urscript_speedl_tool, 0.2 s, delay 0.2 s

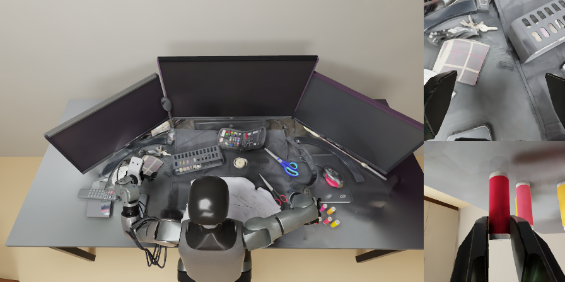R 442 1068 306, 54 73 -42, 60 1 80, 16. L -291 959 485, 29 63 72, 94 -4 -34, 82. Camera 1130, -1 83 55, 100 1 0

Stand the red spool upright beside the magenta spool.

speedl(in_tool([-0.003, -0.002, -0.001, 0.00, 0.00, 0.00]), a=5) # right
rq_move(255) # right
speedl(in_tool([0.000, 0.000, 0.000, 0.00, 0.00, 0.00]), a=5) # left
rq_move(0) # left
